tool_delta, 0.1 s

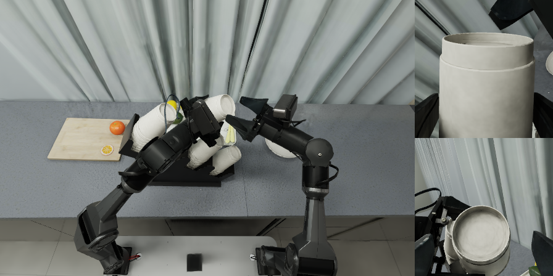R 91 424 378, -84 -5 54, 53 19 83, 83. L 25 462 403, 55 23 80, 52 65 -55, 76. Camera 883, 2 83 56, 100 -3 0

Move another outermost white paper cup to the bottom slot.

R498499507500500499495 L500500500500500500495
